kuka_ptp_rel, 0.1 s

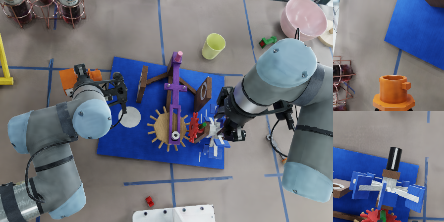R joints 26 -47 118 -123 109 158, 328 -90 237, -3 -3 -100, -100 -4 4, 43. L joints -25 -108 -105 -105 -65 3, 513 271 107, 65 14 -74, -71 -21 -67, 39. Camera 152 199 850, 32 -22 -92, -8 -98 20

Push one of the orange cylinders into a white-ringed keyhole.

R: PTP_REL {A1 1.64, A2 -3.18, A3 1.88, A4 -0.16, A5 1.61, A6 -7.42}
R: GRIP(43.4)
L: PTP_REL {A1 0.47, A2 -1.07, A3 0.97, A4 -1.88, A5 0.34, A6 2.95}
L: GRIP(0.0)
